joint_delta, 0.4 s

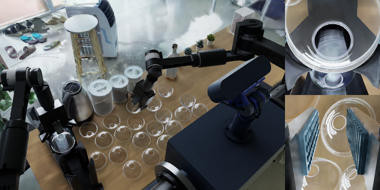R joints -8 83 -65 65 74 -32, 539 -88 124, 36 1 -93, 93 4 36, 23. L joints -10 56 -64 86 -99 -28, 503 317 249, 0 2 -100, 5 100 2, 74. Camera -120 393 1114, 53 -42 -74, -62 -79 0

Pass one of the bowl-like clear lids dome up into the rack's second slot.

R486474478487493506497 L527484475517529498499
